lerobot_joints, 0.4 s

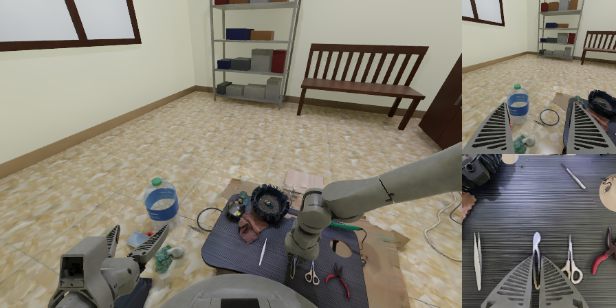R joints 44 -49 -139 -114 159 8 -48, 399 -218 17, 9 -5 -99, -40 -92 1, 12. L joints 127 -4 -8 -164 -6 16 -6, 341 254 295, 94 -1 -33, 0 -100 3, 119. Base. Camera 36 26 727, 84 -1 -54, -1 -100 1
{"right_j1.pos": 43.8, "right_j2.pos": -48.6, "right_j3.pos": -139.1, "right_j4.pos": -113.9, "right_j5.pos": 159.1, "right_j6.pos": 8.1, "right_j7.pos": -48.2, "right_grip.pos": 10, "left_j1.pos": 127.5, "left_j2.pos": -4.1, "left_j3.pos": -7.6, "left_j4.pos": -164.0, "left_j5.pos": -6.3, "left_j6.pos": 16.2, "left_j7.pos": -6.3, "left_grip.pos": 99, "forward.pos": 0.0, "left.pos": 0.0, "turn_left.pos": 0.0}

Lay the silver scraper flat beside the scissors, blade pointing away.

{"right_j1.pos": 43.7, "right_j2.pos": -48.5, "right_j3.pos": -139.0, "right_j4.pos": -113.8, "right_j5.pos": 159.2, "right_j6.pos": 8.2, "right_j7.pos": -48.0, "right_grip.pos": 9, "left_j1.pos": 127.5, "left_j2.pos": -4.1, "left_j3.pos": -7.6, "left_j4.pos": -164.0, "left_j5.pos": -6.3, "left_j6.pos": 16.2, "left_j7.pos": -6.3, "left_grip.pos": 97, "forward.pos": 0.0, "left.pos": 0.0, "turn_left.pos": 0.0}
